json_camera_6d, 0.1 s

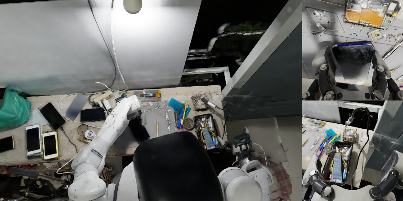R 374 146 1176, -31 -77 56, 94 -32 9, 126. L -103 105 1393, 1 32 95, 90 -41 13, 77. Camera 1364, -1 -32 -95
{"right": {"position": [0.374, 0.146, 1.176], "rotation": [-0.111, -0.551, -0.827, 0.943, -0.321, 0.087], "gripper": 0.126}, "left": {"position": [-0.103, 0.105, 1.393], "rotation": [-0.434, -0.852, 0.292, 0.901, -0.413, 0.133], "gripper": 0.077}}

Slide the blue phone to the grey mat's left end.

{"right": {"position": [0.374, 0.146, 1.176], "rotation": [-0.111, -0.551, -0.827, 0.943, -0.321, 0.087], "gripper": 0.126}, "left": {"position": [-0.108, 0.108, 1.392], "rotation": [-0.375, -0.877, 0.300, 0.927, -0.357, 0.113], "gripper": 0.065}}
